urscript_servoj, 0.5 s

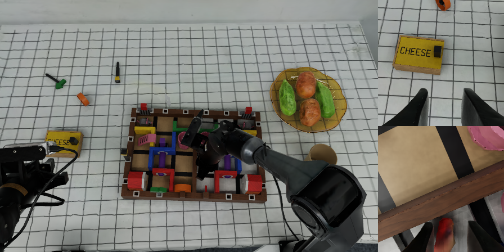R joints 38 104 -60 7 40 -30, 264 -71 41, 8 15 -99, 89 -46 0, 24. L joints 4 40 -42 -3 53 2, 206 300 234, 68 2 -74, 4 -100 0, 24. Camera 0 -2 866, 42 -3 -91, -4 -100 2
servoj([0.6689, 1.8071, -1.0394, 0.1195, 0.7049, -0.5265]) # right
rq_move(195) # right
servoj([0.0692, 0.6916, -0.7303, -0.0499, 0.9264, 0.0270]) # left
rq_move(195) # left

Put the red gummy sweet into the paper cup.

servoj([0.6732, 1.8212, -1.0388, 0.1201, 0.7035, -0.5305]) # right
rq_move(196) # right
rq_move(196) # left
